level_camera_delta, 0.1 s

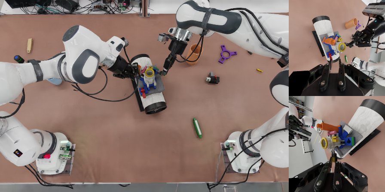R 102 778 421, -37 71 -60, 37 70 61, 12. L -43 722 367, 53 85 0, 85 -53 2, 25. Camera 1038, 0 94 35, 100 0 0

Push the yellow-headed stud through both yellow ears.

R490507510498501501489 L500500500500500500501
